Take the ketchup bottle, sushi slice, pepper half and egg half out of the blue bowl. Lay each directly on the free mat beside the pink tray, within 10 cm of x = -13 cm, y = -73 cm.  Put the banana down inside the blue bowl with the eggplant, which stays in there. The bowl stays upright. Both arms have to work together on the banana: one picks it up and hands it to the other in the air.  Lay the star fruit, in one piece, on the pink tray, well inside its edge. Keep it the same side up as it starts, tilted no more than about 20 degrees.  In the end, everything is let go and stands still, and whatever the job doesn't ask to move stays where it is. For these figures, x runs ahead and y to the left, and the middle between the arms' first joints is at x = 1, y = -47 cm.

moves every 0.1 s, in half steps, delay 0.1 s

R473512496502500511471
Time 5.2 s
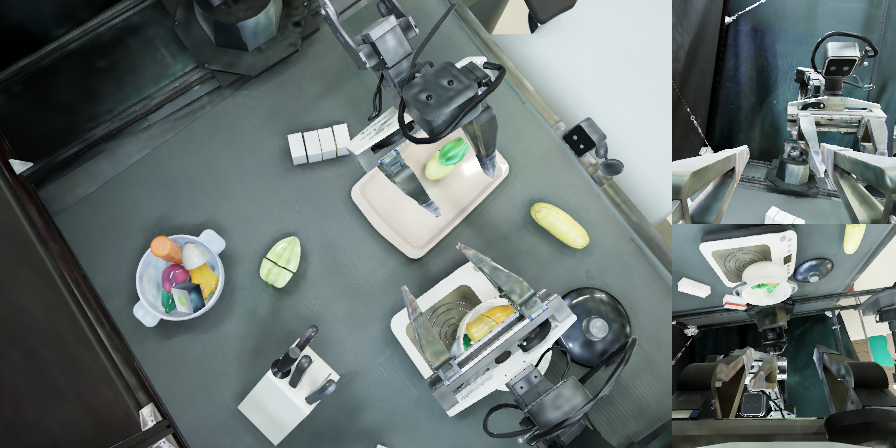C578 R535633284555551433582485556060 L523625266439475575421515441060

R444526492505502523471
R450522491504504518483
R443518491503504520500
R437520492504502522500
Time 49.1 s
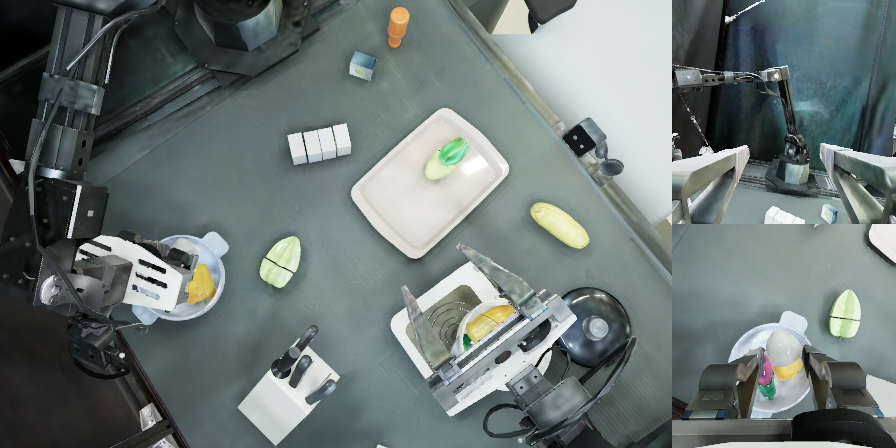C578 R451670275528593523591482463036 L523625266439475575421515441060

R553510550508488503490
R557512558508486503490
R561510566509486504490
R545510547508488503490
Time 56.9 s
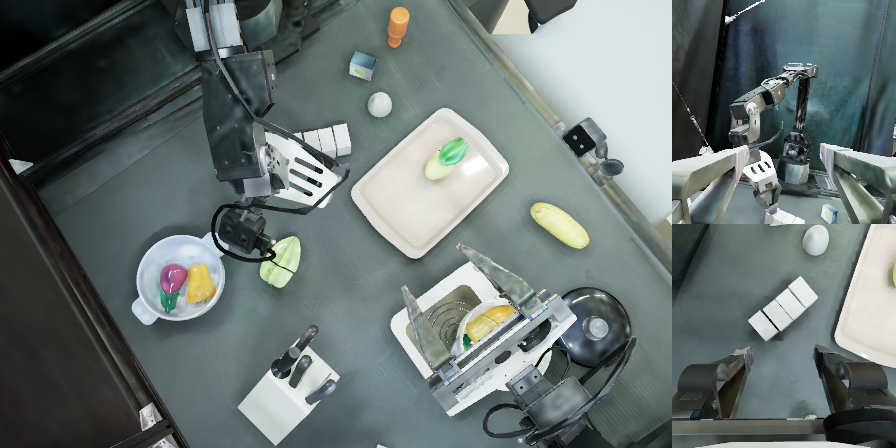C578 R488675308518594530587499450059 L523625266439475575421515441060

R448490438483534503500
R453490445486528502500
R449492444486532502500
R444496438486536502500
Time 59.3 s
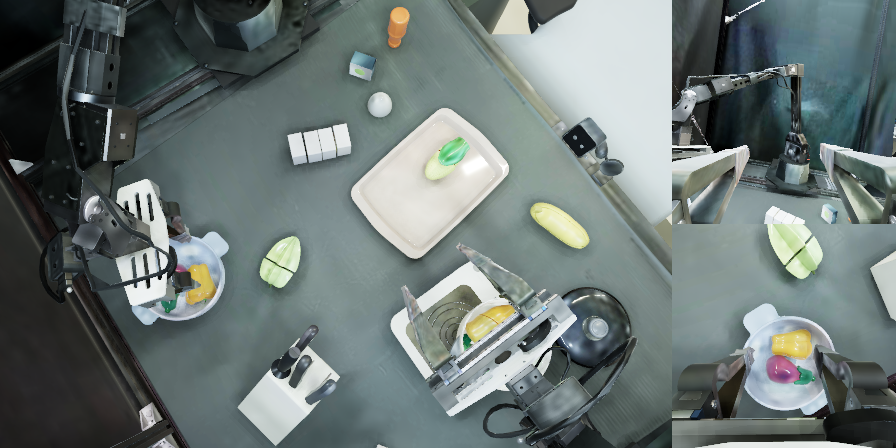C578 R452676272519597487523482404059 L523625266439475575421515441060

R475490480493510503500
R480488483494506501500
R482488484494506501500
R485486487494504501500
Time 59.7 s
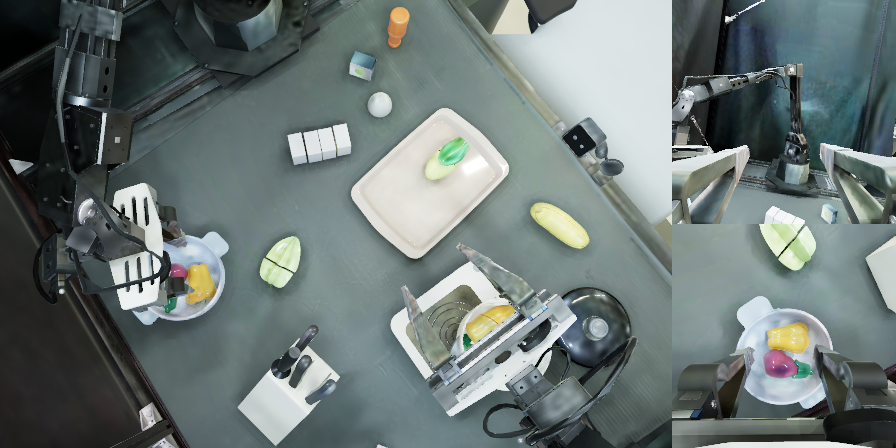C578 R450677271519597485520482404059 L523625266439475575421515441060

R487486488496504502500
R485486487496504502500
R487488488495504504500
R489492492
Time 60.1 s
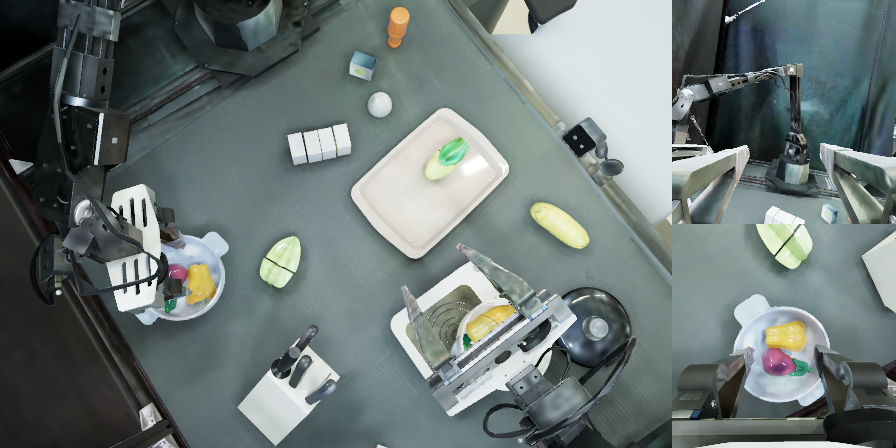C578 R450676270519597484519481404059 L523625266439475575421515441060

R492494494
R495494497
R498494499
R498496499
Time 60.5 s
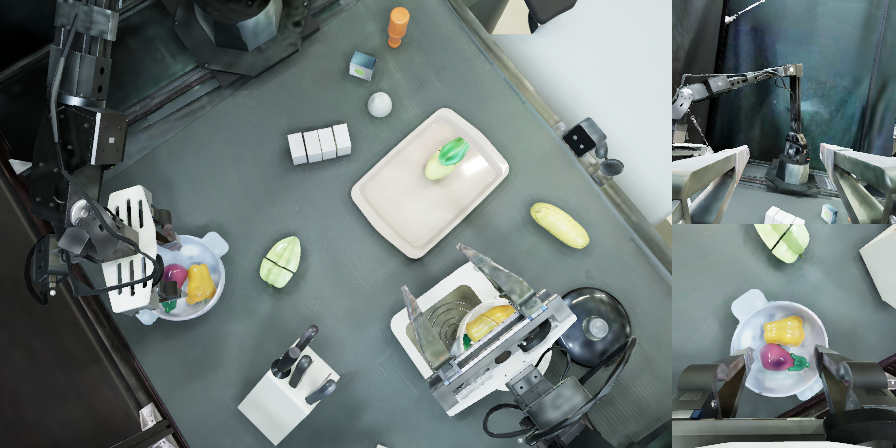C578 R449676269517597483518480404059 L523625266439475575421515441060

R498496499
R498496499
R500496500
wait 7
R507522497
R510542493
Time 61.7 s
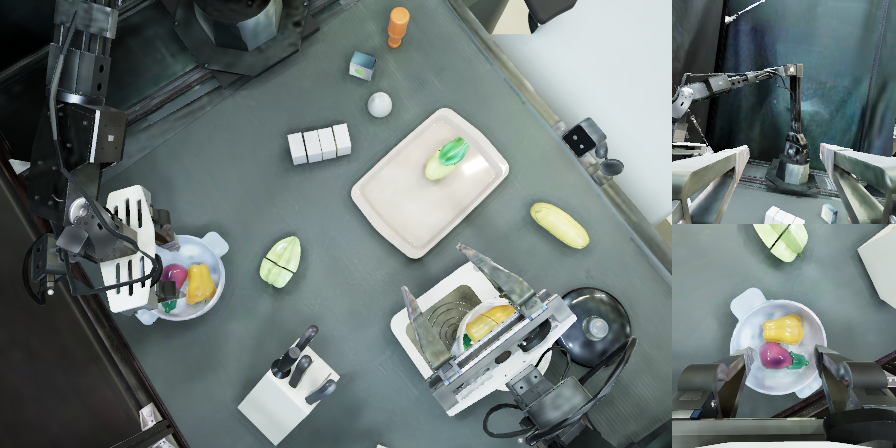C578 R448675269517597482518479404059 L523625266439475575421515441060

R513564492
R520578497505498496500
R520572500505496496500
R518560503506496499500
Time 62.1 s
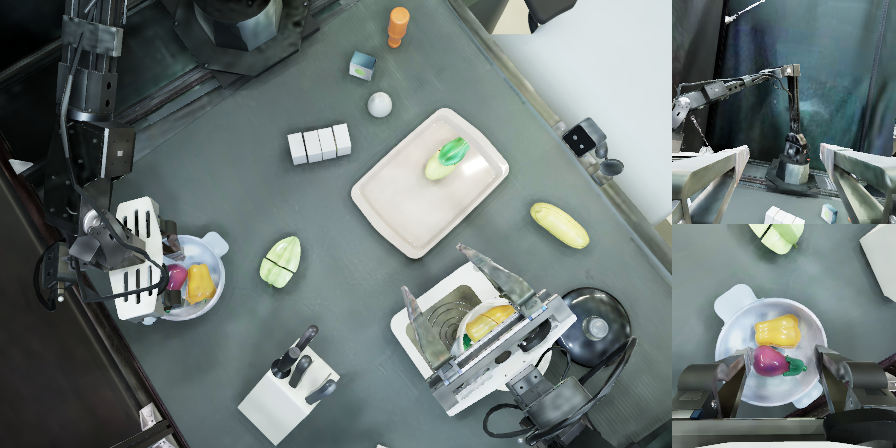C578 R449682266517597480517477404059 L523625266439475575421515441060

R517548504506496499500
R515540506506496499500
R511532508506498499500
R510526510507498497500
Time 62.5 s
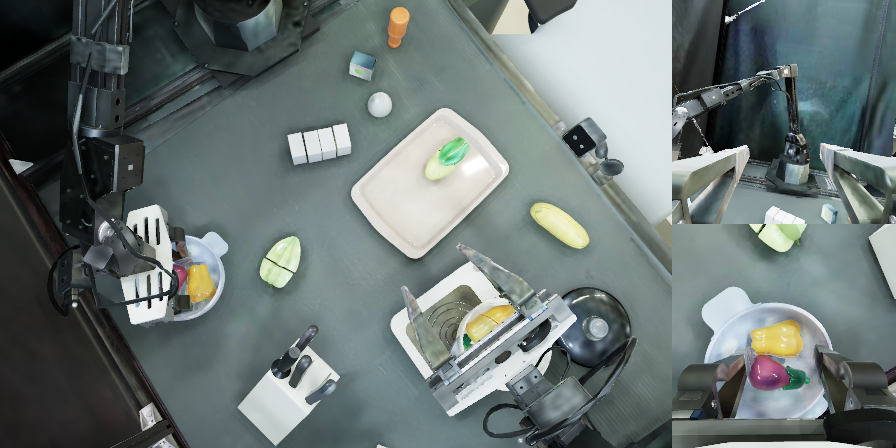C578 R450686265517597480518477404059 L523625266439475575421515441060

R509524511507498497500
R509522511506498499500
R507522510506498499500
R509522509
R509520509504498498460
R509518509504498498460
